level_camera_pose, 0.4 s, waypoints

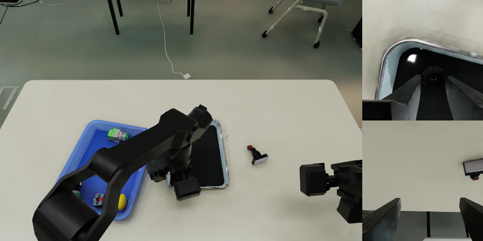R 344 520 233, -5 78 62, -100 0 -8, 55. L -4 632 266, -1 100 0, -27 0 96, 23. Camera 649, 0 81 58, 100 0 0
R586630308495578562400500492055 L499658317499600500473500596023

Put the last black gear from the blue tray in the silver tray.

R586630308495578562400500492056 L499650317499600500472499596024
